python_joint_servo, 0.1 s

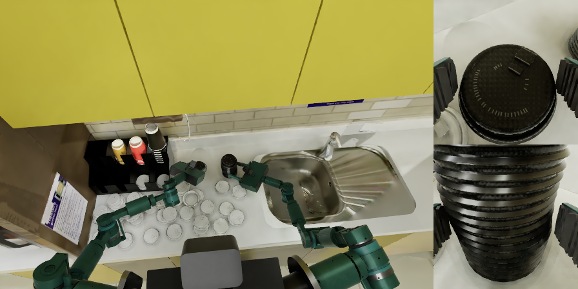R joints -78 87 106 -56 87 54 -105, 586 -144 51, 55 79 -26, 82 -57 0, 77. L joints 36 83 -16 -60 -15 42 -54, 609 50 83, 64 -41 -64, -54 -84 0, 73. Camera -96 -13 1300, 57 -3 -82, -9 -100 -2
right.servo_j([-1.362, 1.512, 1.856, -0.985, 1.518, 0.940, -1.833])
right.gripper.move(0.077)
left.servo_j([0.631, 1.452, -0.278, -1.050, -0.261, 0.742, -0.945])
left.gripper.move(0.073)

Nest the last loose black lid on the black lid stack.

right.gripper.move(0.074)
left.servo_j([0.605, 1.435, -0.290, -1.107, -0.290, 0.793, -0.928])
left.gripper.move(0.070)
